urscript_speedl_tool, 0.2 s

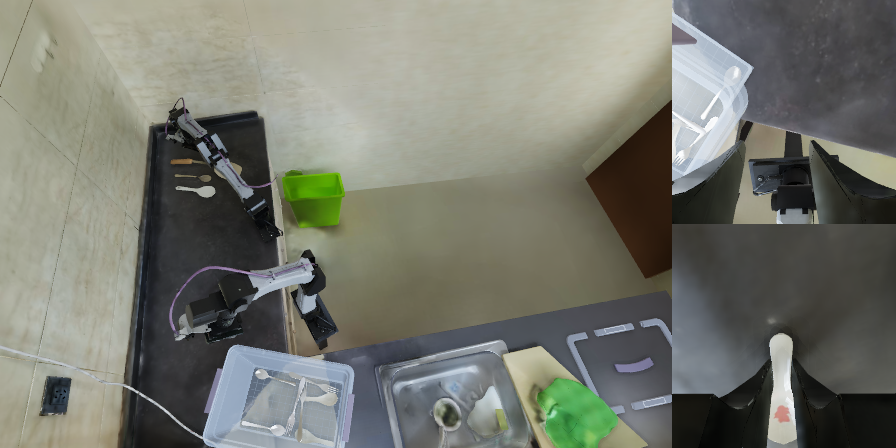R -639 1369 1109, -1 100 4, 24 -4 97, 14. L -316 1060 205, -41 88 -23, -41 4 91, 48. Camera 1363, 0 89 46, 100 0 0

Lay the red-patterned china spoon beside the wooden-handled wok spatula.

speedl(in_tool([-0.003, 0.002, 0.000, 0.01, -0.01, 0.00]), a=5) # right
rq_move(255) # right
speedl(in_tool([0.000, 0.000, 0.000, 0.00, 0.00, 0.00]), a=5) # left
rq_move(114) # left
